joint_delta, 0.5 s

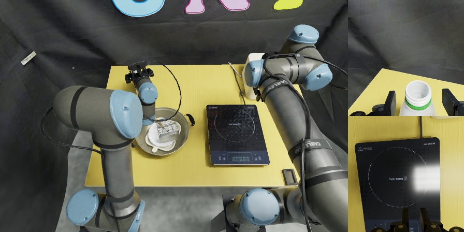R joints -85 -78 -108 -85 96 7, 410 -376 279, 0 9 -100, -4 -100 -9, 17. L joints -99 -118 -119 26 117 -14, 661 184 186, 85 31 -43, 34 -94 0, 63. Camera -118 -33 999, 53 2 -85, 0 -100 -2

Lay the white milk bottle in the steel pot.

R500500500500500500499 L504491507504496503499
